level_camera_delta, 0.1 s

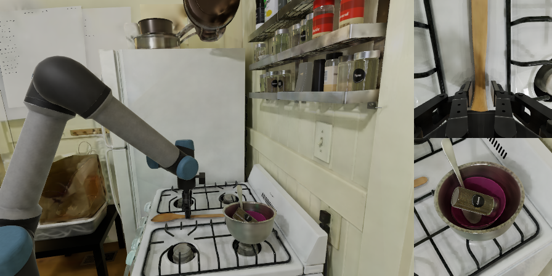R -98 491 797, 0 99 -14, 2 -14 -99, 28. Camera 517, -1 22 98, 100 4 0

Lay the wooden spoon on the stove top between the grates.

R506471500500503502523
